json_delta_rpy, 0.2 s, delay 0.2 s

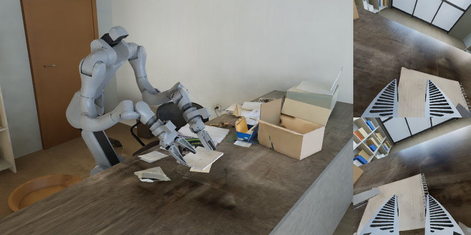R 533 -260 111, 76 3 -65, -29 -88 -37, 72. L 610 -124 110, 63 -33 -70, -14 -94 32, 72. Camera 987 -1664 856, -33 88 -34, 94 35 0

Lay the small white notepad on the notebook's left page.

{"right": {"position": {"x": -0.1, "y": 0.4, "z": -0.2}, "grip": 0.58}, "left": {"position": {"x": -0.1, "y": -0.3, "z": 0.1}, "rotation": {"roll": -0.2, "pitch": 0.0, "yaw": 0.2}, "grip": 0.58}}
